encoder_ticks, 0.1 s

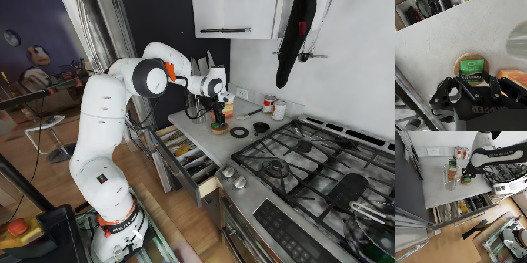R joints 7 28 3 -96 -1 125 37, 670 113 48, 1 0 -100, 45 89 1, 64. Camera 43 -478 593, 50 66 -57, 75 -66 -10
2128,2366,2081,961,2033,3476,2465,64

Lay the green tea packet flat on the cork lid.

2125,2380,2086,986,2032,3454,2436,24
